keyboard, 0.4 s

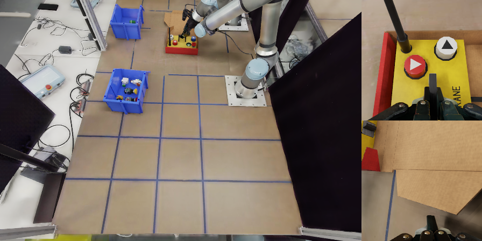R 247 994 1519, -19 67 -71, -12 71 70, 0. L 42 927 1183, -50 87 2, 5 1 100, 10. Camera 1020, 3 89 46, 100 -3 0

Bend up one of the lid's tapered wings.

R> a22 r17 w1 L> x10
